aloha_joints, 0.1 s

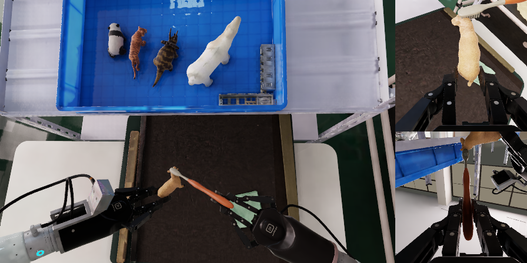R joints 55 -56 -78 40 16 -73 123, 432 19 354, 44 90 7, -90 44 0, 13. L joints -53 35 33 -60 55 66 -26, 430 157 259, 41 -76 -51, -67 -63 40, 28. Camera 446 8 895, 23 11 -97, 7 -99 -10
[-0.932, 0.612, 0.576, -1.041, 0.954, 1.152, -0.448, 0.28, 0.962, -0.976, -1.362, 0.703, 0.277, -1.281, 2.139, 0.13]

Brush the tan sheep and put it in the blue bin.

[-0.932, 0.612, 0.576, -1.041, 0.954, 1.152, -0.448, 0.00, 0.961, -1.031, -1.361, 0.669, 0.278, -1.265, 2.122, 0.00]
